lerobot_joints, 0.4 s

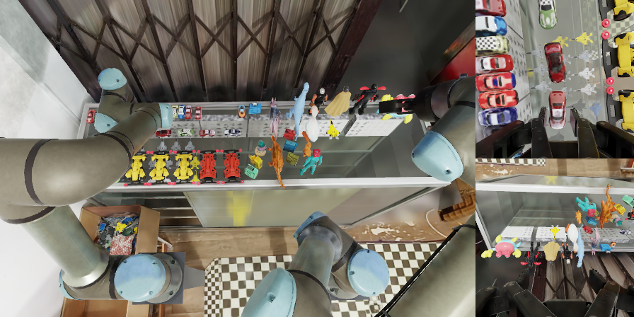R joints 45 -126 110 -96 -71 -41, 379 -368 436, 48 0 -88, -1 100 -1, 87. L joints 88 -67 110 -134 -90 -85, 555 420 39, 0 0 -100, -99 11 0, 38. Camera -13 55 1033, 40 -2 -92, -2 -100 1
{"right_j1.pos": 45.2, "right_j2.pos": -126.2, "right_j3.pos": 109.9, "right_j4.pos": -96.0, "right_j5.pos": -70.5, "right_j6.pos": -41.0, "right_grip.pos": 100, "left_j1.pos": 88.2, "left_j2.pos": -67.3, "left_j3.pos": 110.3, "left_j4.pos": -133.7, "left_j5.pos": -90.0, "left_j6.pos": -84.8, "left_grip.pos": 43}

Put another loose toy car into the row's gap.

{"right_j1.pos": 45.2, "right_j2.pos": -126.2, "right_j3.pos": 109.9, "right_j4.pos": -96.0, "right_j5.pos": -70.5, "right_j6.pos": -41.0, "right_grip.pos": 100, "left_j1.pos": 88.2, "left_j2.pos": -65.0, "left_j3.pos": 111.1, "left_j4.pos": -136.8, "left_j5.pos": -90.0, "left_j6.pos": -84.8, "left_grip.pos": 42}
